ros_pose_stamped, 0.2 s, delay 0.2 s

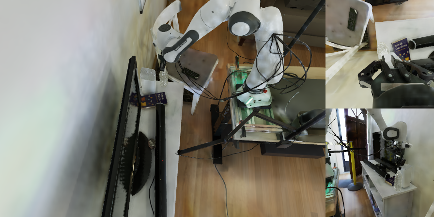R 562 -156 217, 3 1 -100, 11 99 1, 28. Camera 500 713 1309, 3 -45 -89, -100 -7 0
pose: {position: {x: 0.5619, y: -0.1557, z: 0.2175}, orientation: {x: 0.055, y: 0.998, z: 0.006, w: 0.013}}
gripper: {position: 0.0280}

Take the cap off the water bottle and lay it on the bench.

pose: {position: {x: 0.5541, y: -0.1641, z: 0.2283}, orientation: {x: 0.044, y: 0.999, z: 0.000, w: -0.002}}
gripper: {position: 0.0000}
